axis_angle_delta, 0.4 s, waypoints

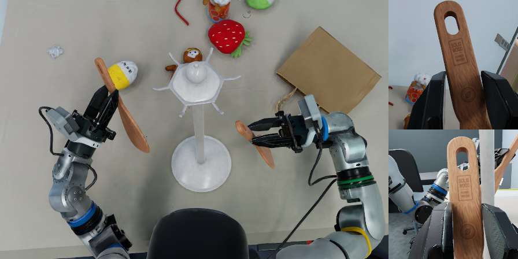R 255 -110 237, -8 98 18, 99 9 -7, 26. L 355 156 260, 77 -53 35, -64 -66 40, 28. Camera -5 12 869, 40 -2 -91, -8 -100 -2

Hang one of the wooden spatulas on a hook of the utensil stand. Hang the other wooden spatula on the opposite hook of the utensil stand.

right position: 2.0 -0.8 4.8; rotation: 0.99 0.09 0.06 14.3; gripper: 0.0
left position: -3.9 -2.7 4.1; rotation: 0.03 -0.72 -0.70 27.2; gripper: 0.0
